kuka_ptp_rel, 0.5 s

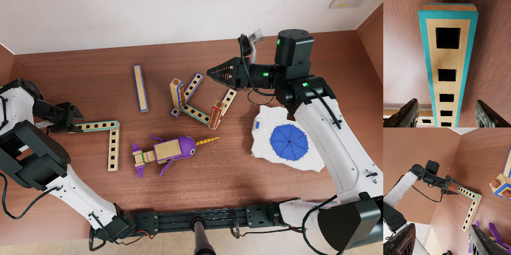R joints 7 88 77 -21 -61 37, 371 -47 326, 29 92 -26, 33 -35 -88, 46. L joints 33 131 108 -77 15 -57, 362 435 55, 0 -30 -95, 100 2 -1, 45. Camera 72 31 786, 32 -2 -95, -7 -100 0

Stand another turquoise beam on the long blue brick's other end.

R: GRIP(46.5)
L: PTP_REL {A1 -4.47, A2 -4.60, A3 -7.15, A4 1.03, A5 -4.82, A6 13.48}
L: GRIP(46.4)
